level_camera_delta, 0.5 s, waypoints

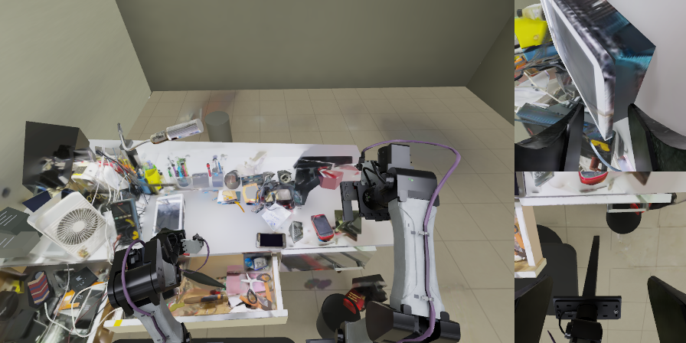R 281 582 372, -2 89 46, 100 1 1, 87. L -366 849 469, -15 42 89, 8 91 -41, 40. Camera 886, -1 73 69, 100 1 0

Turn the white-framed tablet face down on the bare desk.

L500501499499500500460
